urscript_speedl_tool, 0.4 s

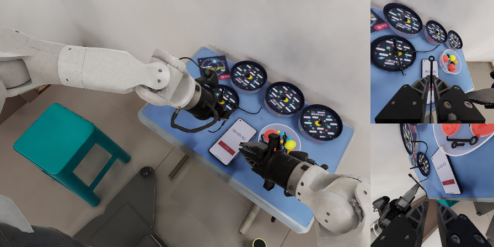R 138 592 227, -56 52 64, 5 80 -60, 16. L 101 607 323, 66 75 3, 59 -49 -64, 4. Camera 709, -1 89 45, 100 1 0

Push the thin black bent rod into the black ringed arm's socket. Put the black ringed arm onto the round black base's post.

speedl(in_tool([0.001, -0.003, -0.001, 0.00, 0.01, 0.00]), a=5) # right
rq_move(204) # right
speedl(in_tool([0.054, -0.082, -0.048, 0.30, -0.33, 0.57]), a=5) # left
rq_move(255) # left
